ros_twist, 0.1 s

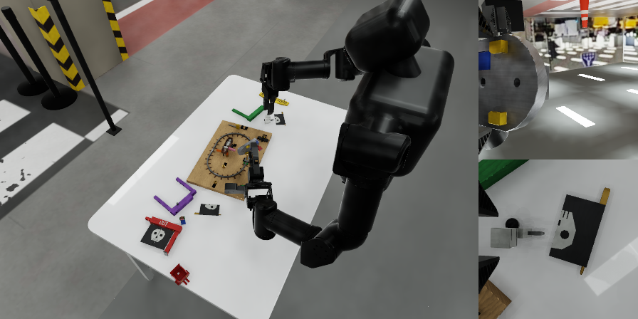R 482 -308 83, -1 3 -100, -76 65 3, 36. L 397 30 196, 55 -80 24, -16 18 97, 76. Camera 49 745 1082, 31 -55 -78, -87 -50 0

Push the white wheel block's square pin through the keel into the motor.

right_twist: {linear: {x: -0.007, y: 0.001, z: -0.019}, angular: {x: 0.00, y: 0.02, z: 0.01}}
right_gripper: {position: 0.036}
left_twist: {linear: {x: 0.000, y: 0.000, z: 0.000}, angular: {x: 0.00, y: 0.00, z: 0.00}}
left_gripper: {position: 0.035}
